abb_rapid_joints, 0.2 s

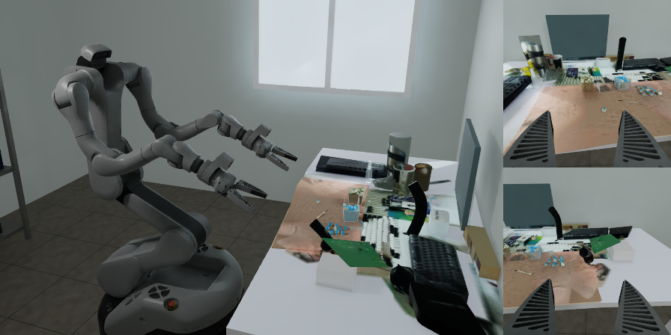R joints -67 0 0 -102 0 -54 0, 517 -226 142, 90 0 -44, 0 -100 -1, 119. L joints 68 1 1 -102 0 54 -1, 514 220 139, 90 -2 -43, -3 -100 -1, 119. Base. Camera 992 -1614 809, -32 88 -34, 94 34 0
T_ROB_R: MoveAbsJ [-67.2,0.5,0.2,-101.5,0.3,-54.4,-0.1], vmax, fine, tool0;
T_ROB_R: g_MoveTo 119.0;
T_ROB_L: MoveAbsJ [68.1,0.7,0.9,-101.9,0.0,53.7,-0.9], vmax, fine, tool0;
T_ROB_L: g_MoveTo 119.1;
Set_base [0.0,0.0,0.0];

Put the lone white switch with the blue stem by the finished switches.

T_ROB_R: g_MoveTo 118.8;
Set_base [8.8,-4.5,0.0];
